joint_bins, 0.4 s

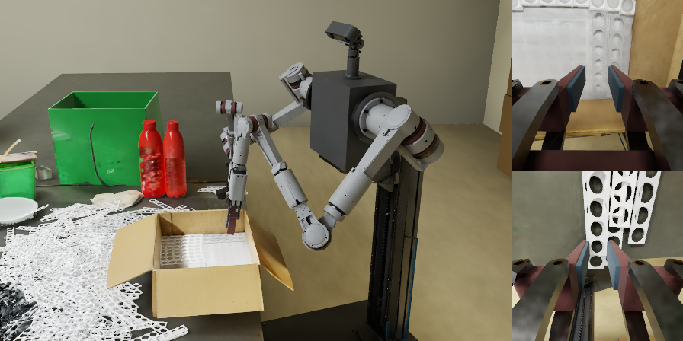R joints 143 -68 -121 -116 66 141 85, 303 -266 17, 0 -3 -100, -34 -94 3, 20. L joints -133 -83 132 -115 -44 127 -55, 487 204 102, 11 -12 -99, -22 -97 10, 28. Camera 941 1678 839, -32 -88 -34, -94 34 0

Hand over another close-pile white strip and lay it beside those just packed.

128 128 128 128 128 128 128 53 121 126 124 132 123 132 128 94
